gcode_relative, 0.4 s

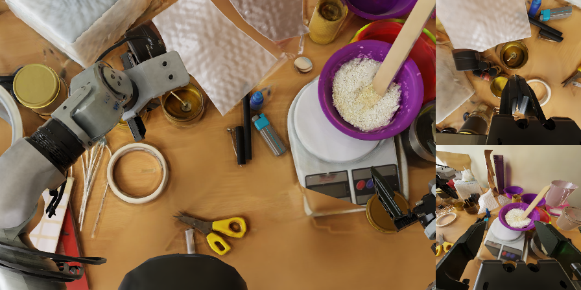R 237 -277 179, 88 36 -30, 38 -93 -2, 82. L 355 66 101, 15 -32 -93, -93 -37 -2, 2. Camera 105 -20 954, 21 -1 -98, -4 -100 0

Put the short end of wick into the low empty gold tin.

T2 G91 G1 X16.7 Y37.4 Z-43.2 A-1.8 B0.0 C8.2 S0.0
